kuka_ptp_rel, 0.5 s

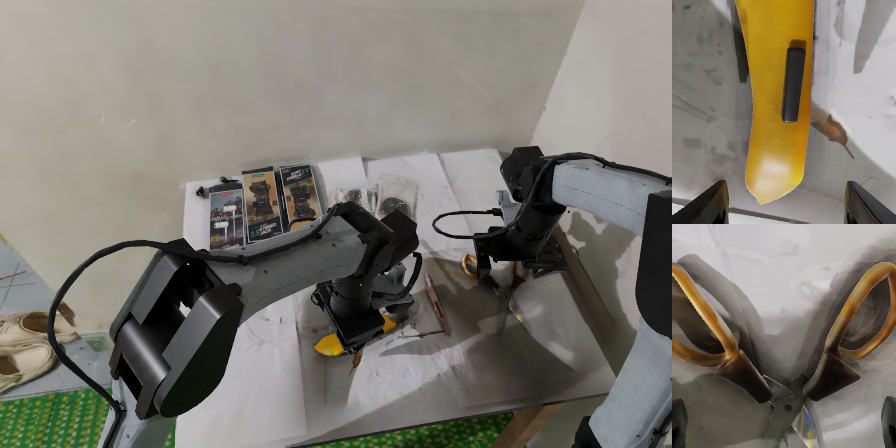R joints 1 107 72 -56 0 8, 332 -303 46, 0 0 -100, -11 -99 0, 95. L joints -53 124 100 -70 0 16, 241 -4 53, -5 6 -100, -93 -36 3, 57. Camera -75 41 742, 61 -6 -79, -9 -100 0

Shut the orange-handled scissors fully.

R: PTP_REL {A1 -0.03, A2 0.89, A3 -1.15, A4 2.05, A5 0.00, A6 -0.03}
R: GRIP(95.3)
L: PTP_REL {A1 4.79, A2 -12.17, A3 -8.69, A4 1.07, A5 0.12, A6 -4.66}
L: GRIP(62.2)
